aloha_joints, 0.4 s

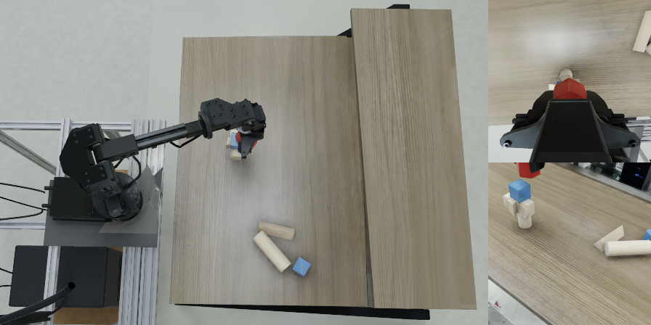R joints 22 -1 11 0 79 25, 273 115 155, 1 0 -100, -6 -100 0, 40. Camera 283 -190 1198, -1 24 -97, 100 4 0
[0.386, -0.019, 0.187, 0.009, 1.379, 0.438, 0.71]

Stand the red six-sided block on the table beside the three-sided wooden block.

[0.199, 0.102, 0.016, 0.012, 1.430, 0.252, 0.59]
